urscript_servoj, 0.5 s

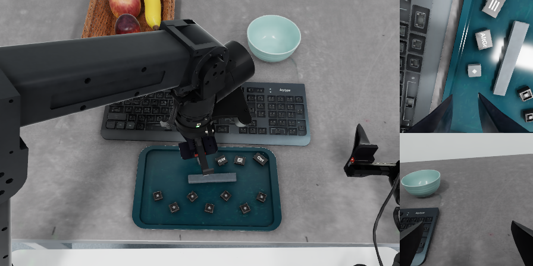R joints 1 1 0 -11 1 4, 239 -304 127, 97 0 -24, -2 -100 -7, 88. L joints -51 116 90 -63 -2 28, 251 16 61, 2 2 -100, -98 -22 -2, 22. Camera -33 5 623, 48 0 -87, -1 -100 0
servoj([0.0156, 0.0203, -0.0007, -0.1943, 0.0134, 0.0717]) # right
rq_move(0) # right
servoj([-0.8822, 2.0220, 1.5647, -1.0970, -0.0379, 0.4875]) # left
rq_move(191) # left

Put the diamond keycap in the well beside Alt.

servoj([-0.9075, 2.0488, 1.5797, -1.0861, -0.0235, 0.3979]) # left
rq_move(188) # left
